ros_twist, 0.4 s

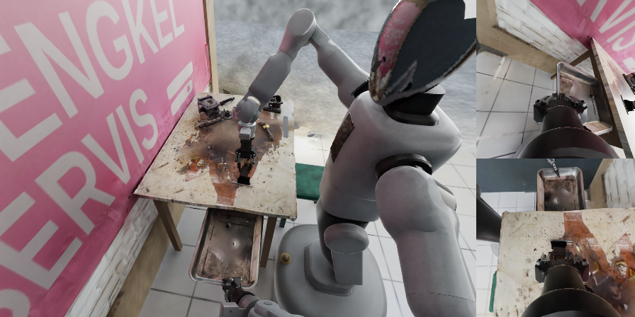R 405 -155 43, -1 22 -97, 100 0 -1, 40. L 405 286 -69, 51 -48 -72, 3 -82 57, 12. Camera 304 545 803, 13 -71 -69, -98 -19 0

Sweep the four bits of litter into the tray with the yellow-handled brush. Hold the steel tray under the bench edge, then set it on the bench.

right_twist: {linear: {x: 0.000, y: 0.108, z: 0.001}, angular: {x: 0.00, y: 0.00, z: 0.00}}
right_gripper: {position: 0.000}
left_twist: {linear: {x: 0.000, y: 0.000, z: 0.000}, angular: {x: 0.00, y: 0.00, z: 0.00}}
left_gripper: {position: 0.000}
